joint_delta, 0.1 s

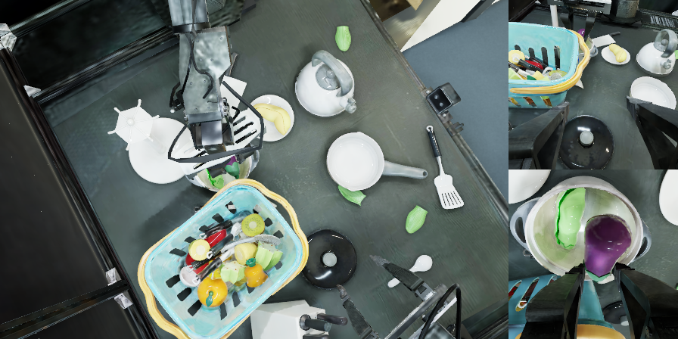R joints -23 8 21 5 52 154, 134 -91 79, -1 17 -99, -100 -2 1, 26. L joints 9 -43 74 -4 -12 -2, 54 175 173, 16 -93 -34, -97 -21 12, 59. Camera 162 39 759, -9 -15 -99, -86 50 0

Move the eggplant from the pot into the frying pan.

R557455485458550528474
